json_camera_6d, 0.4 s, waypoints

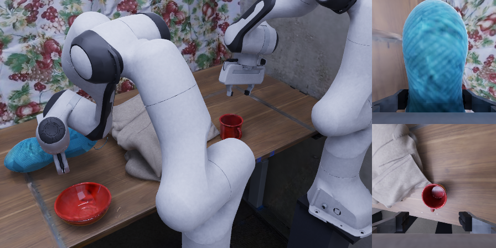R 199 -117 1424, -15 94 32, 79 -8 60, 78. L -430 72 1259, -28 20 94, -31 -94 11, 74. Camera 856, 0 -84 -54
{"right": {"position": [0.199, -0.117, 1.424], "rotation": [-0.589, -0.344, 0.731, 0.794, -0.077, 0.604], "gripper": 0.078}, "left": {"position": [-0.430, 0.072, 1.259], "rotation": [-0.908, 0.261, -0.326, -0.310, -0.944, 0.108], "gripper": 0.074}}

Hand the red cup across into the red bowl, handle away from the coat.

{"right": {"position": [0.208, -0.071, 1.461], "rotation": [-0.615, -0.256, 0.746, 0.787, -0.248, 0.564], "gripper": 0.078}, "left": {"position": [-0.428, 0.091, 1.290], "rotation": [-0.888, 0.251, -0.386, -0.317, -0.941, 0.118], "gripper": 0.034}}
